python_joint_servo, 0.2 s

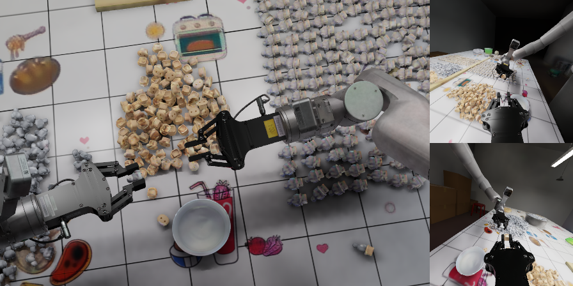R joints 37 20 -66 -56 42 -42 61, 365 65 148, -15 99 4, 95 13 28, 13. L joints -8 65 47 -88 -59 -24 -53, 341 161 137, 26 -96 -14, -95 -27 13, 20. Camera 118 75 894, 32 -5 -95, -16 -99 0
right.servo_j([0.641, 0.357, -1.153, -0.969, 0.730, -0.741, 1.071])
right.gripper.move(0.013)
left.servo_j([-0.148, 1.135, 0.817, -1.531, -1.030, -0.411, -0.932])
left.gripper.move(0.020)

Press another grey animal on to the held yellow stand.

right.servo_j([0.643, 0.346, -1.157, -0.969, 0.723, -0.738, 1.062])
right.gripper.move(0.000)
left.servo_j([-0.172, 1.027, 0.812, -1.484, -1.071, -0.443, -0.977])
left.gripper.move(0.000)
